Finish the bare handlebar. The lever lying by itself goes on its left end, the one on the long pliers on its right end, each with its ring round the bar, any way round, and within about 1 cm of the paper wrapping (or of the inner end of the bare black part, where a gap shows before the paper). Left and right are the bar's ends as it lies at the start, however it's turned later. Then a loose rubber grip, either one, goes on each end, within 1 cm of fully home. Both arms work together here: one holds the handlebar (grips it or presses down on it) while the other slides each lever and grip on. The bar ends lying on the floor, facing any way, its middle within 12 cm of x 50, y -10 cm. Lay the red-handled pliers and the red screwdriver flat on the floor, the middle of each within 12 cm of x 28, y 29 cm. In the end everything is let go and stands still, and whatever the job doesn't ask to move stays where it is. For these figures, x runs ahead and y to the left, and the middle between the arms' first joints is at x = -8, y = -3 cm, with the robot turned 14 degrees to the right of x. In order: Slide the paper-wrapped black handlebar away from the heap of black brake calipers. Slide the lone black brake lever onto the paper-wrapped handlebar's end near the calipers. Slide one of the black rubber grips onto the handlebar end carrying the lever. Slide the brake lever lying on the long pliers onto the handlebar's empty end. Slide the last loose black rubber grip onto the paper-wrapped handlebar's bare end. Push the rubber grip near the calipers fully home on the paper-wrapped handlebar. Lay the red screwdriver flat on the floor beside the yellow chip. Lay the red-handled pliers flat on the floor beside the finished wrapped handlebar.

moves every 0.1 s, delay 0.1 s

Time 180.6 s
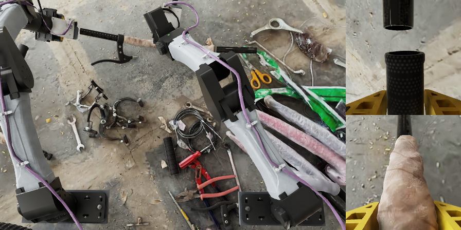C575 R496716383502576565599507488046 L404709381520590538485541410032

R500502498 L507497501
R500502498 L508493504
R500502498 L507491505
R500502498 L504490505
R500502498 L501487506503499501490
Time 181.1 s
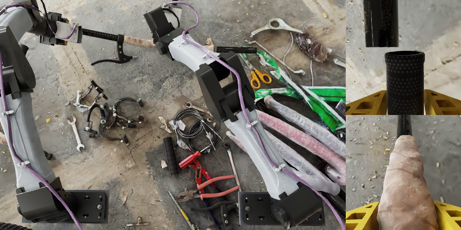C575 R496716383502576565599507488046 L407712379522591536483540410032

R500502498 L499485507503498501490
R500502498 L498486507503498501490
R500502498 L498485507502498501490
R501502498 L499485506
R500502497 L499486506
